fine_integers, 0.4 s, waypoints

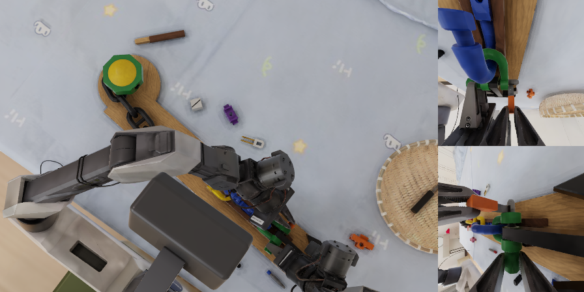R 214 -157 61, 7 70 -71, -7 -71 -70, 20. L 280 -149 105, -6 -76 -64, 100 -5 -4, 9. Camera 167 -38 1190, 15 11 -98, 58 -82 0
21360,-15704,6088,-23633,1116,-477,2021,28015,-14859,10515,17465,16902,-8529,862

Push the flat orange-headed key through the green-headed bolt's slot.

21354,-15715,6088,-23674,1131,-457,0,27915,-14876,9657,17445,16952,-8496,0
